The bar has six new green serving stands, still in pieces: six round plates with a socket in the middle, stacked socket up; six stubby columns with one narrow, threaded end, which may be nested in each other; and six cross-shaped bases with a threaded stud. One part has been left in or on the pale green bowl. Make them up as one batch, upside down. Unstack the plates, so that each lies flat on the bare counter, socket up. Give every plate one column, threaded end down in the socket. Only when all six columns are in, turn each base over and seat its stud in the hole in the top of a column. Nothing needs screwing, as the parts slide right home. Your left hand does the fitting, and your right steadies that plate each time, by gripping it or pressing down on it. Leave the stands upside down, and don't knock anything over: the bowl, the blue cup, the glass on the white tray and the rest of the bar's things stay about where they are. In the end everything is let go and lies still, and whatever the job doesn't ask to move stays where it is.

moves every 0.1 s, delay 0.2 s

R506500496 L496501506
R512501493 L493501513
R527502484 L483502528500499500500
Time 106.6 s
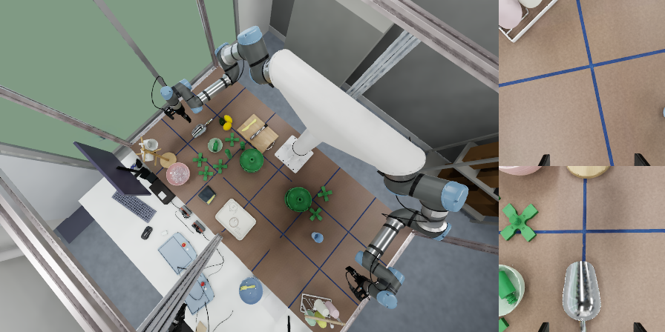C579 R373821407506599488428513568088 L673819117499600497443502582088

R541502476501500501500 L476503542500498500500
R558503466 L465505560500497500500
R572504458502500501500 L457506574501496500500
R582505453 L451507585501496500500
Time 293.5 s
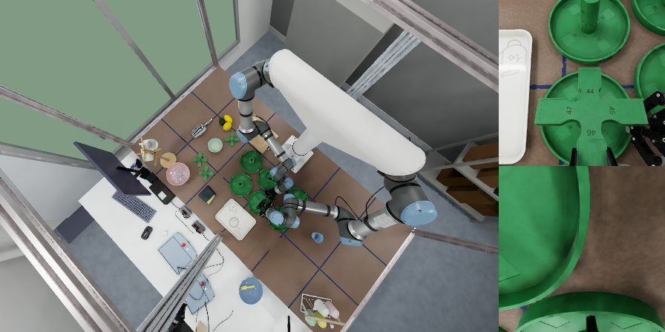C579 R534874246451579464559500420000 L527839230484598515569500573033

R501504501 L500506499
R501503501 L500506499
R501503500 L500507500
R501503500 L499507501
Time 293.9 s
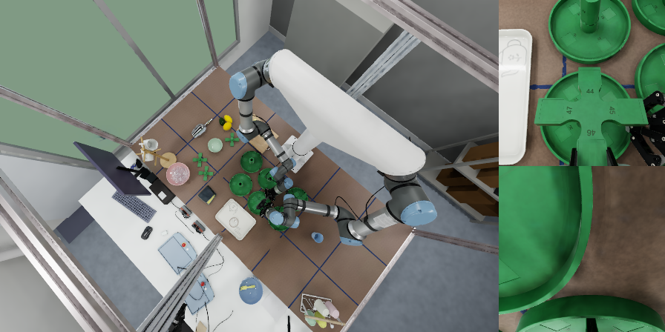C579 R534875246450579464559501420000 L527840230484598515569500573033

R501503500 L498506502
R501503501 L497505503
R501503501 L497505503501500502490
R500502502 L499507501503500503490
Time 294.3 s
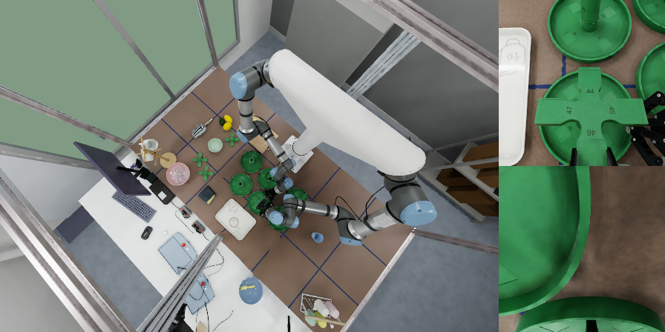C579 R534875246451579464560500420000 L526842230484598515569500573033

R500502502 L501509499505500506490
R500502502 L505512497508500508490
R500502502 L506514495510500511490
R500502502 L507516493512500514490
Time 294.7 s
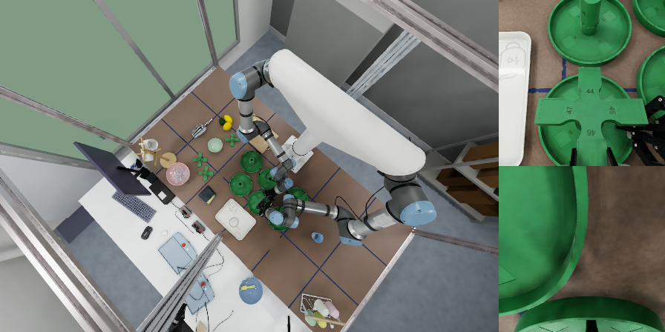C579 R534875246451579464560500420000 L526843231481596518569500573033

R500502502 L507518492514500515490
R500502502 L508520492514500516490
R500502502 L507519493512500513490
R500502502 L506518494510500511490
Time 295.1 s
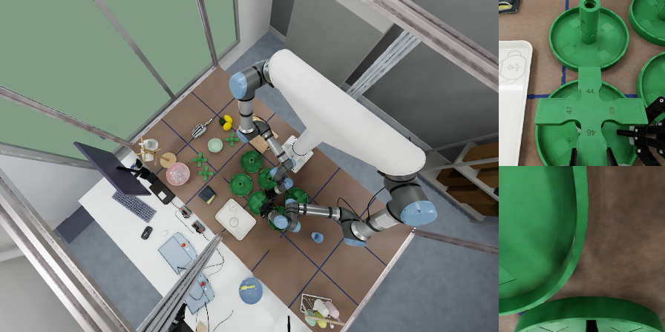C579 R534875246451579464560500420000 L527848230468590530569500573033

R500502502 L505514495507500507490
R500502502 L504511496504500504490
R500502502 L503507497
R500502502 L502505497
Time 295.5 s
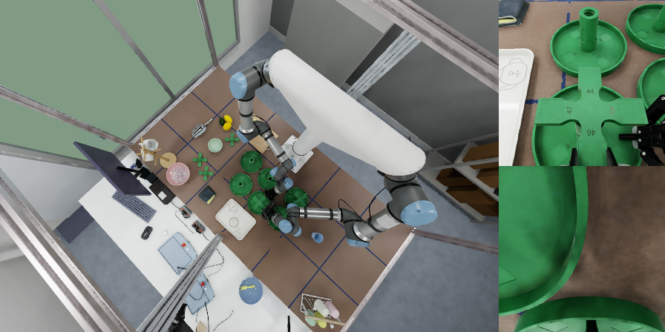C579 R534875246451579464560500420000 L528851229462586536569500572033

R500502502 L502503498
R500502502 L501502498
R500502502 L501502499
R500502502
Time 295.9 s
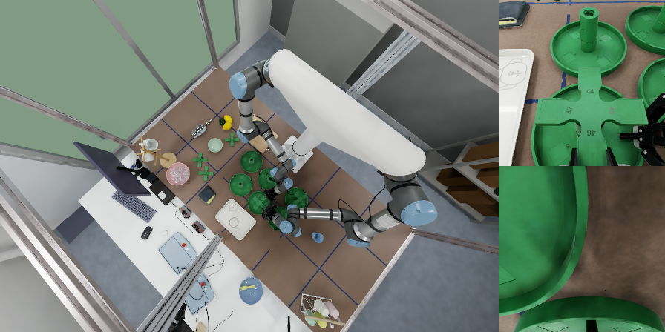C579 R534875246451579464560500420000 L528852229462585536569500572033

R500502502
R500502502
R500502502
R500502502
R500502502
R500502502
R500502502
R500502502
R500502502
R500502502
R500502502
R502495504
R504487505
R502471510500501500500
R500457514500502499500
R477455525500505497500 L500499500500500500520
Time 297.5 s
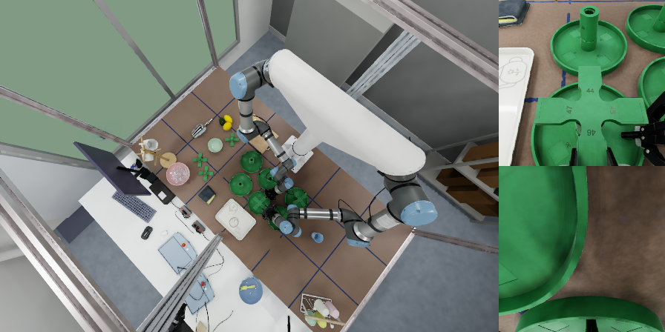C579 R535873246451579464560500420000 L528852229462585536569500573033

R455457534500509495500 L500499500500500500520
R433461542500512493500 L502490498500500500520
R418464547500515492500 L504482497500500500520
R411467550500516491540 L503464508508493501515
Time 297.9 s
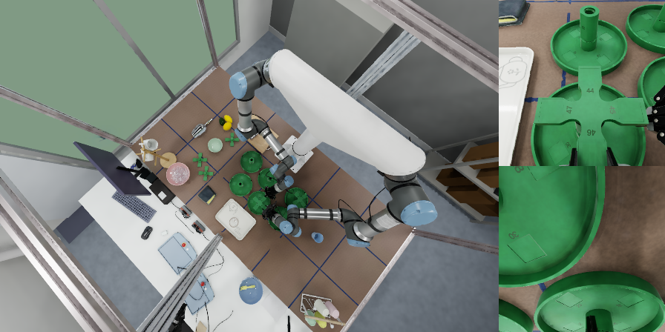C579 R526862254451581467554498416000 L529852228462585536569500573045

R407468551501517490540 L501449518515487501500
R404470551501518489540 L495440541529476499536
R403471551501518489540 L489434559540468498536
R402472551500519489540 L485431574550465493536
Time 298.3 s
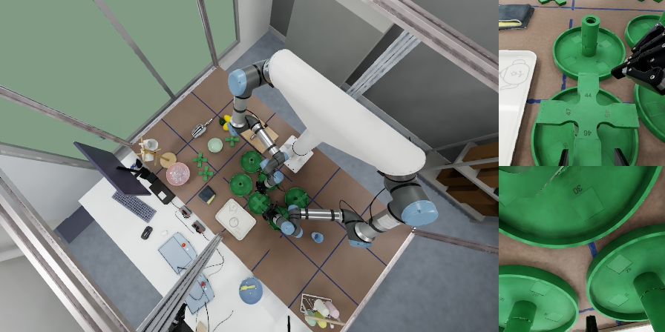C579 R505854265454585473542494409022 L529842232458581541560491579052

R402473550500520489540 L483430584557464489535
R401474549500521488540 L482429591562468484522
R401476548500522487540 L482428594566471479507
R400478547501523487536 L481425598570476473500
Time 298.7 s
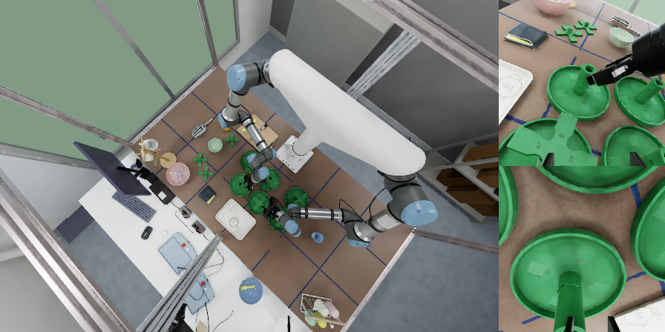C579 R481848277459589481526491404059 L525827249449564557535454582088

R400479546500523486521 L481423601573481467500
R399481544500524486510 L481420605575487461500
R398483542500525485508 L481417608576493455500
R396487539500527484500 L481421608572499454500
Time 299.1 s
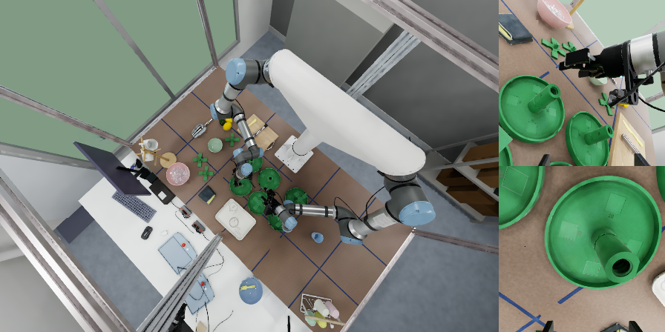C579 R460843287465593487508490401086 L522816265447545572514421560088

R395491538501529483500 L481424608568504453500
R394497534501531482500 L482437597556506461500
R393501531501533480500 L483451587544507468500
R394511524500535479500 L487464566531507477500
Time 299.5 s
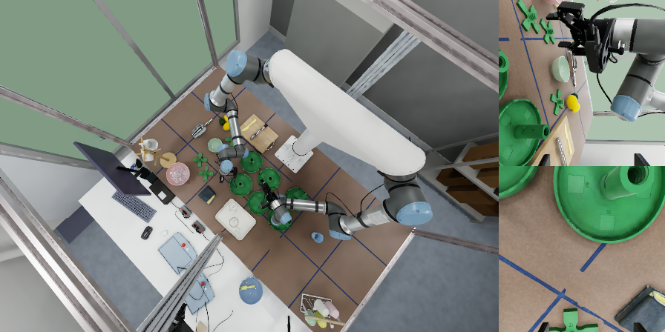C579 R435841296476597494484490402088 L518802284453522586487403518088

R396520517500538478500 L492477543518505486500
R417533510500531482500 L496487524509503493500
R437545506500525485500 L498492513504502497500
R460544504500516491500 L499495507
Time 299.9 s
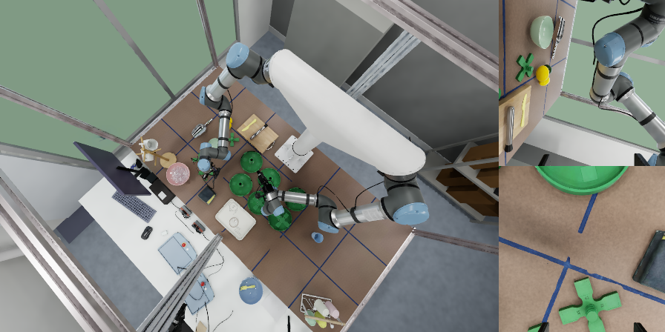C579 R410845302492600500455496411088 L515795299461509591469405495088

R477540503500509494500 L499496504
R488527502500505497500 L500497503
R494517501 L500498501
R498509500
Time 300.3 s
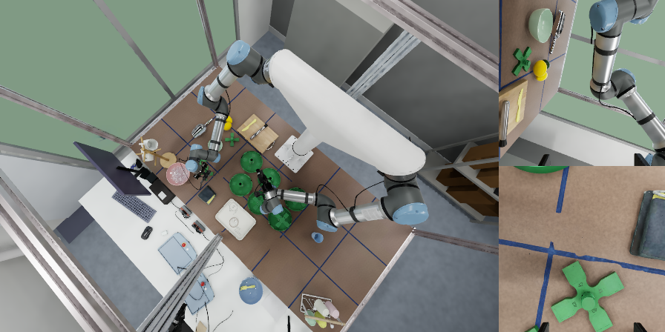C579 R400855303500600500444500417088 L515793301462508592468406494088

R500505500
R501502500
hold
hold
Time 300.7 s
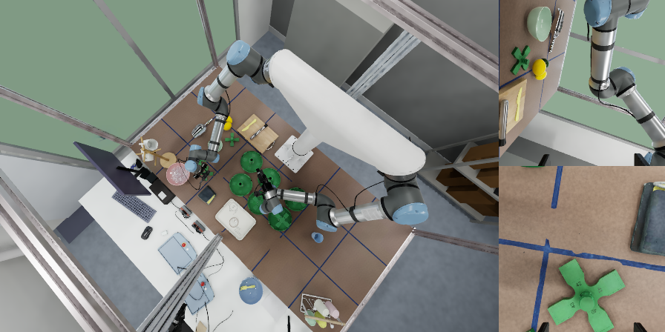C579 R400857303500600500443500418088 L515793301462507592468405494088

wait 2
R501508500500500500460
R501515500500500500460
R502529501500500500460
R502539501
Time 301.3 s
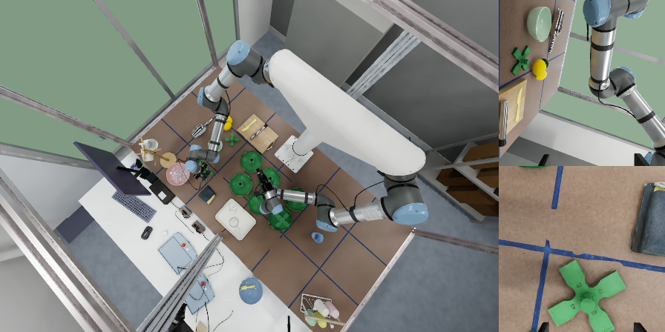C579 R401859303501600500443500418081 L515793301462508592468405494088

R501543500500500501473
R500543500500500501489
R499534500
R499526500
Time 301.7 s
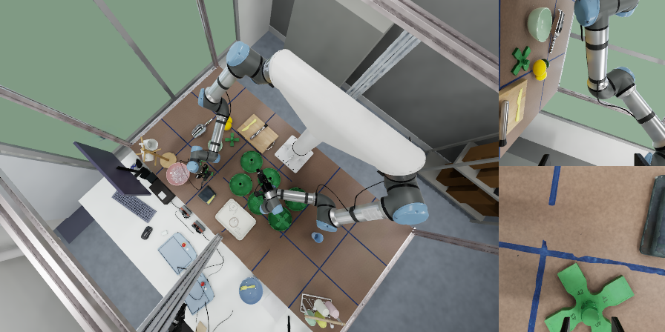C579 R401868303501600500443501418047 L515793301462508592468405494088

R499517500
R499510500
R499505500500500500460
R498502500500500500460
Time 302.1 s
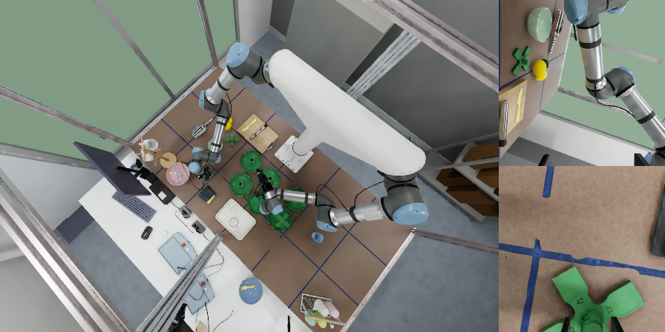C579 R401873303501600500443500418046 L515793301462508592468405494088

R498501500500500500460
hold
R499492500500500500468
R499483500500500500476
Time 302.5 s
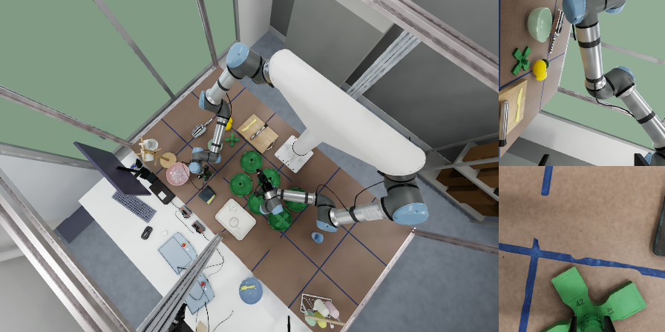C579 R401874303501600500443500418024 L515793301462508592468405494088

R505467499499493502476
R511454498498487503476
R529451495496467507490
R545452491493449511490
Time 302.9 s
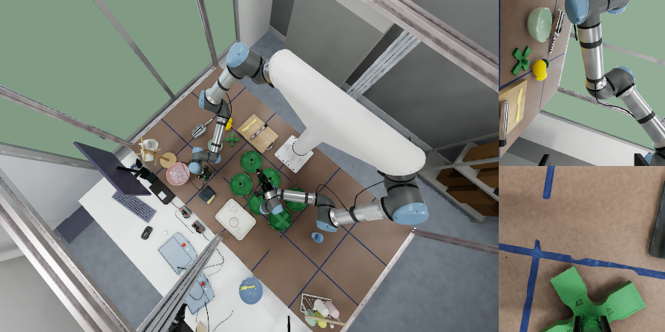C579 R403868302500600499447499415024 L515793301462508592468405494088

R559456489492432515490
R570461487491422518490
R575462488490416521490
R576462488489414524490
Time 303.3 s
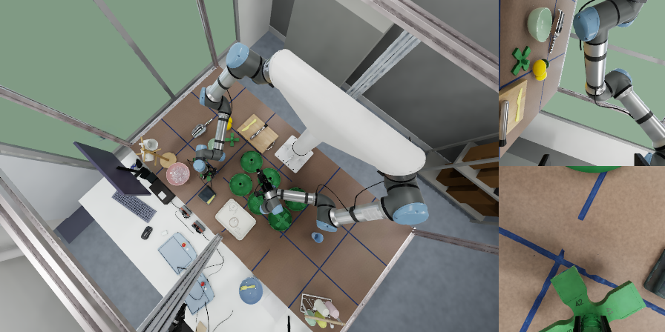C579 R413858300492599492487491401024 L515793301462508592468405494088

R576462490489413526490
R575462492488414529490
R574461494488415532490
R573460496487417534490
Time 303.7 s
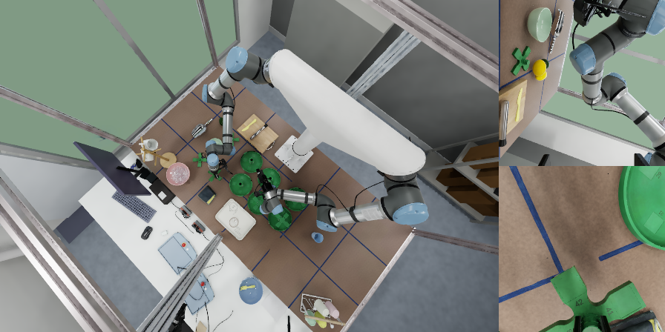C579 R431850296485596475558488420024 L515793301462508592468405494088

R571459499485419537490
R570458501484420540490
R568457504482423543490
R567456507480425546490
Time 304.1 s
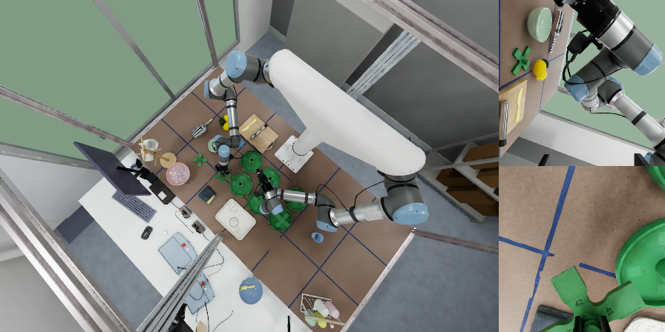C579 R451840295485585450599509486024 L515793301462508592468405494088

R565455511478429550490
R563454514476432553490
R561452518473437557490
R560451522470441559490
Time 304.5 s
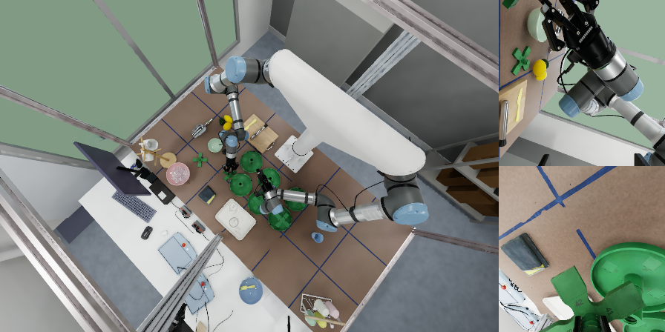C579 R467830297492569428578549539024 L515793301462508592468405494088

R557449527468447562490
R555447532465452565490
R551444540464460568490
R549442546461466571490
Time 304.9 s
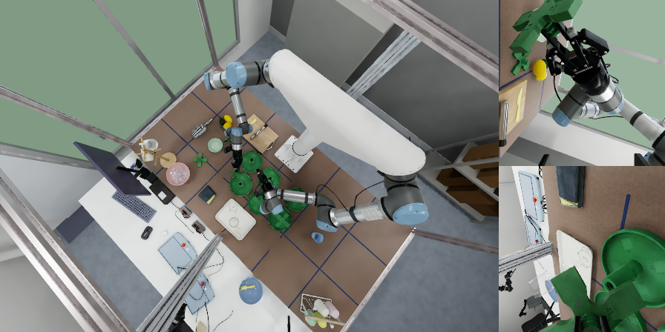C579 R482819302501546411521587545024 L515793301462508592468405494088

R543442552461474572490
R539441557461481572490
R530451541467487561490
R523461525473492550490
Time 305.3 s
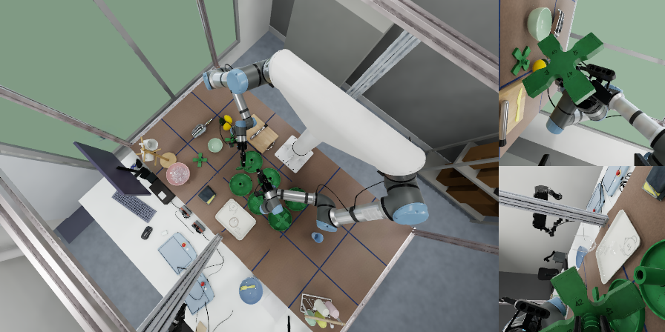C579 R491808310506524403472594522024 L515793301462508592468405494088

R515472515480496536490
R508483507488499523490
R504490502493500512490
R502495501497500506490
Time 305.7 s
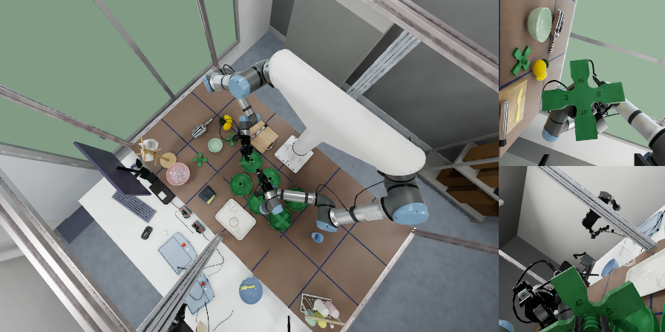C579 R497799316507506400438578500024 L515793301462508592468405494088

R500497500498500503490
R500499500
hold
hold
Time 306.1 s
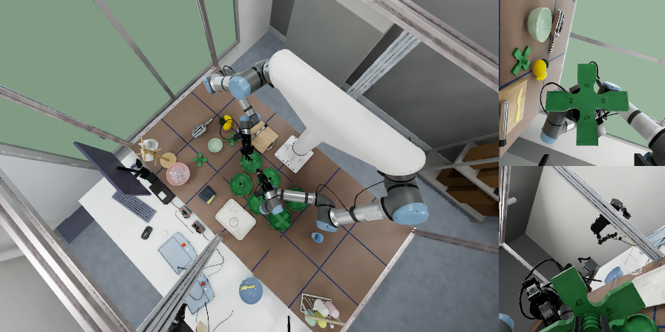C579 R497798316507504400433575498024 L515793301462508592468405494088

hold
hold
hold
L497501508500499501466
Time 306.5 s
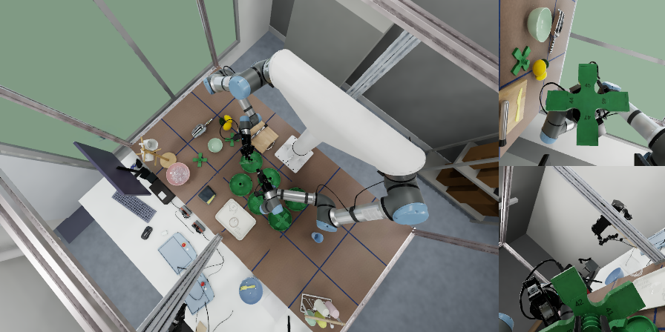C579 R497798316507503400433574498024 L515793301462508592468405494088

L493503516500499501466
L488504526500499502466
L484504534
L483504537500500502481
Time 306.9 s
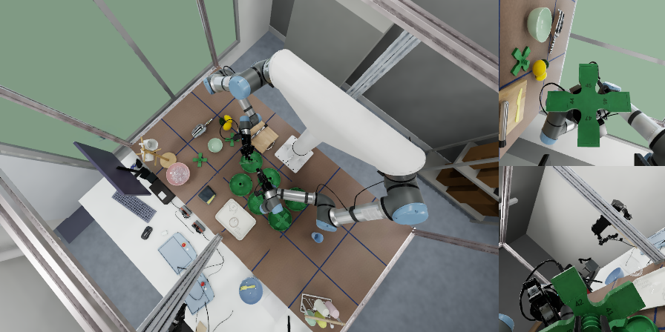C579 R497798316507503400434575498024 L513794304461507592469405494067

L483504537500500501495
L486503530
L489502523
L493501515
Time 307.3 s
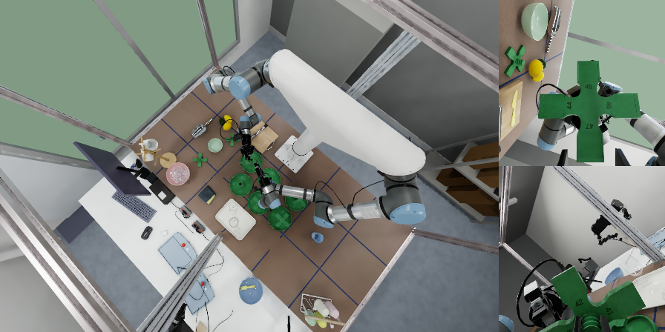C579 R497798316507503400434575498024 L510795313461507592470405494054

L495501509
L497500505500499500460
L498500502500499500460
L499500501500500500460
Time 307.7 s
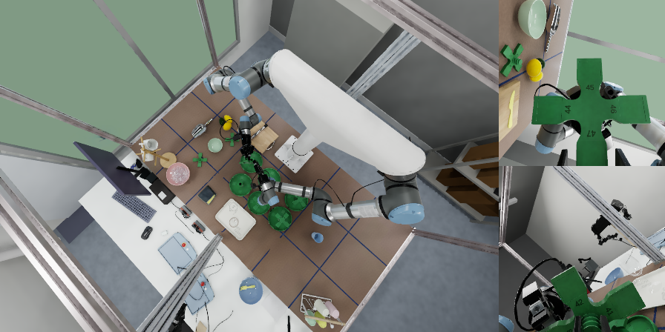C579 R497798316507503400433575498024 L508795315461507592470405494054

hold
L500500499500500500460
L500500499500500500467
L500500499500500500468
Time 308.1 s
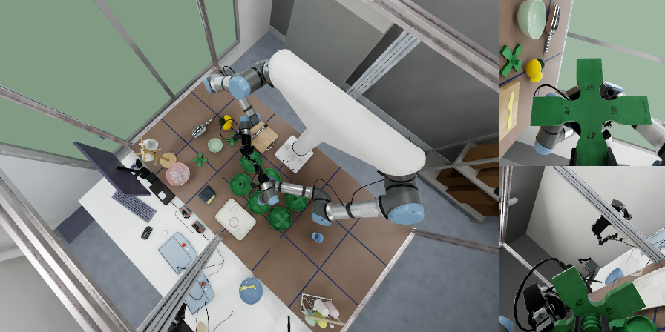C579 R497798316507503400433575498024 L508795316461507592470405494033

L500500500500500500468
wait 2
R500500500500500500524 L501500491
R500499500500500500524 L502501482
R500499500500500500524 L511508474492496502490
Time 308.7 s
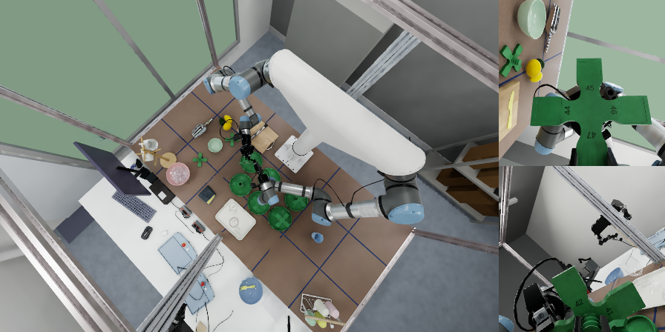C579 R497798316507503400433575498024 L508795316461507592470405494033

R499499500500501499524 L520515467484491504490
R498499508500501500519 L533527465469487506490
R498499507 L532525474471489506490
R498499515 L542532473460488506490
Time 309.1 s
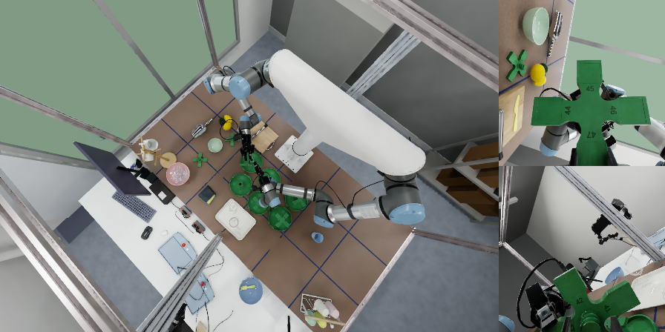C579 R497798316507504400434575498048 L512798309455516588473404503033

R501504527502500501460 L551538473451493505490
R505508539503500503460 L558543470441497503490
R522528528510499510460 L563546467434506500490
R538546514515499516490 L567548465429515496490
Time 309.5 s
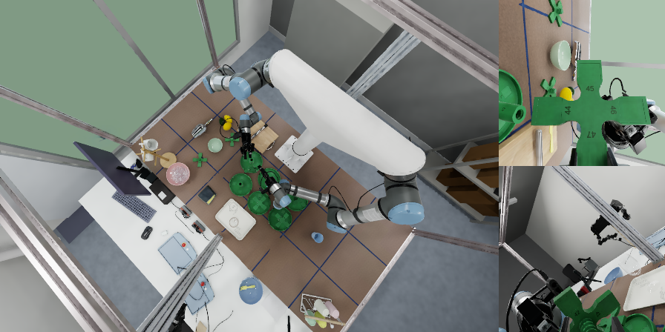C579 R497799321507504400433574499048 L519805303447538576476408530033

R552563498520499522466 L570549464427525491490
R562575487524498526482 L573550463426534486490
R567580481525498527492 L576550462427544479490
R570583478526498528492 L578549461429551473490
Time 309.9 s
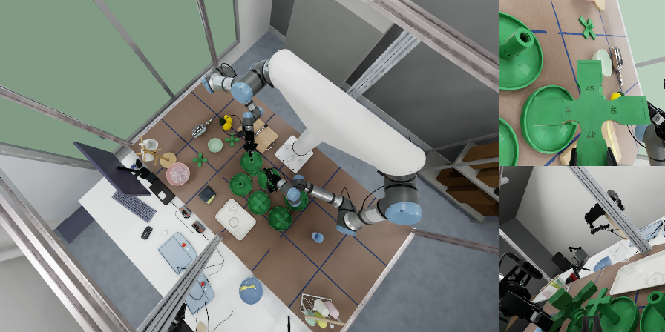C579 R507810323506519402424564508008 L530814297452570553478432570033

R571584477527498529500 L575552463436554470490
R571585476527498529500 L572553466443554467490
R571586476527498530500 L559551472456545472490
R571585476527498529500 L545548480470533478490
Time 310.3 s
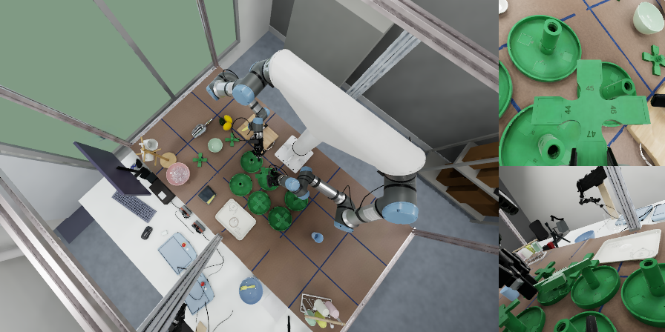C579 R523830318501541409411542518000 L543826291476594523497476597033

R568586476526498528500 L528536488483521486490
R565586475525498527500 L515527493491511492490
R547581474519499521500 L508517497496506496490
R531575474513499515500 L504510499498503498490
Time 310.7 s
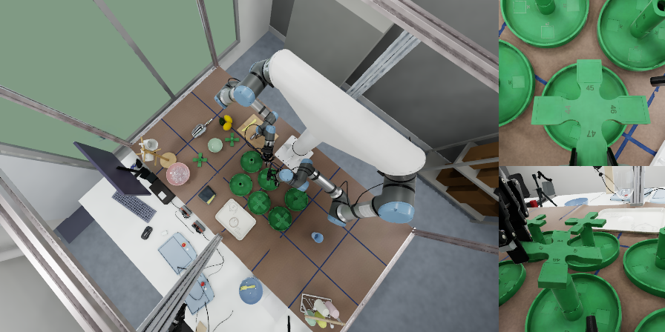C579 R540851312490560420404515523000 L553837286497600502521499598033

R517560479508500509500 L502505500
R508546483504500504500 L501503500
R503530489
R501518493
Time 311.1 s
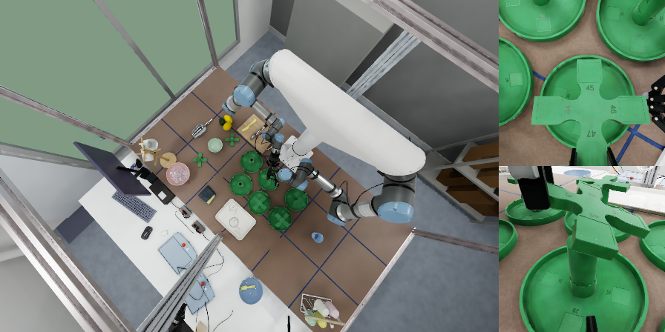C579 R547869306483566427403500523000 L553839286498600501523500597033

R501509496
R501504498
R501502499
hold
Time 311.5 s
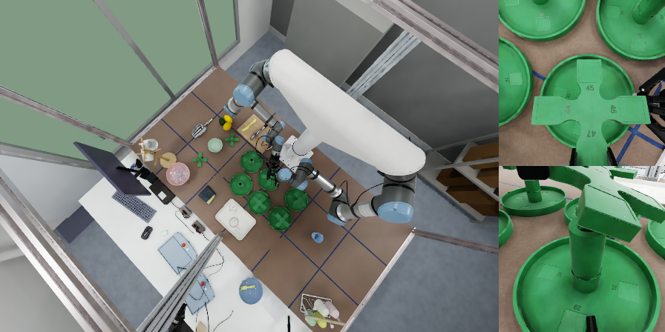C579 R548872305483567428403500524000 L553839286499600500523500597033

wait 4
R500502500
R500504500
R499505500 L499500501
R499505500 L499501501
R500504500 L499503501
R500503500 L499504501
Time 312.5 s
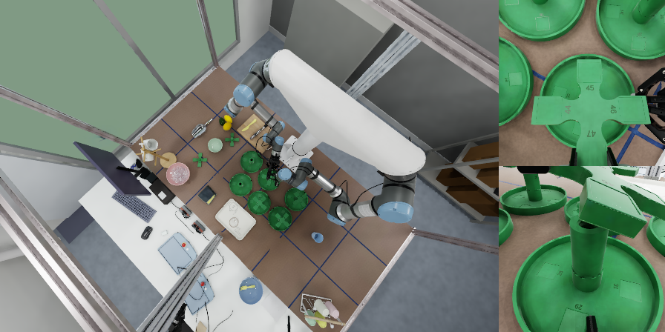C579 R548874304483567428403500523000 L553839286499600500524500597033

R500503500 L499505501
R500502500 L500506501
R500502500 L499506501
R500502500 L498506500
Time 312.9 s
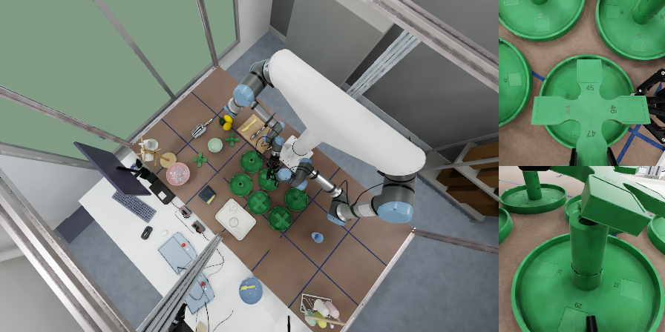C579 R548874304483567428403500523000 L553840286499600500524500597033

R500502500 L497506500
R500502500 L495505500
R499502500 L497506500501500502490
R499502501 L498507500501500504490
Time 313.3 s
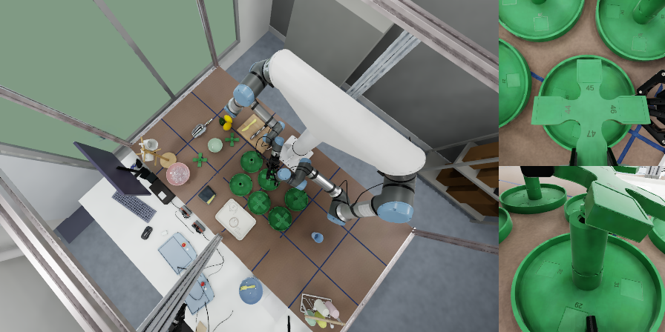C579 R548875304483567427403501523000 L552841286499600500524500597033

R499502501 L501509499502500509490
R499502501 L505512498503500512490
R499502501 L507514498504500517490
R499502501 L509516498505500520490
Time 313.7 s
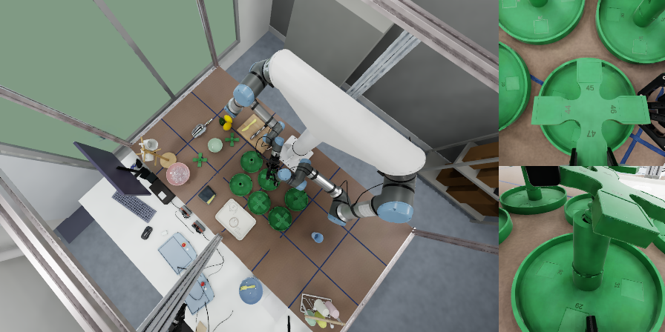C579 R548875304483566427403501523000 L552843286494600502524500597033

R499502502 L509519498506500522490
R499502502 L509520498506500523490
R499502502 L508519498505499520490
R499502502 L506517498504499516490
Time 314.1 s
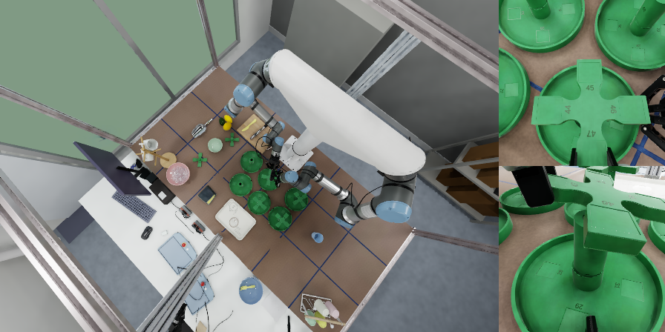C579 R548875304483566427403501524000 L554847286477597506524499597033

R499502502 L505513498503499511490
R499502502 L503511499502500507490
R499502502 L502508499501500504490
R499502502 L502506499
